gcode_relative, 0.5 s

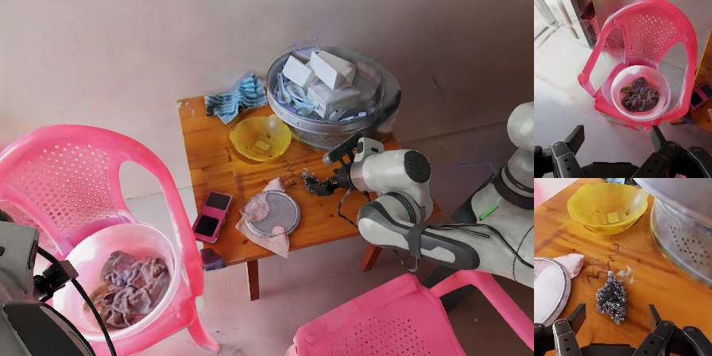R 380 -168 54, 64 -1 -77, -2 -100 0, 82. L 352 525 412, 49 -1 -87, 1 -100 1, 88. Camera -9 397 947, 45 -40 -80, -66 -75 0

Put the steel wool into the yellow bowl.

T1 G91 G1 X23.7 Y8.7 Z-35.3 A0.4 B4.7 C-0.5 S78.1
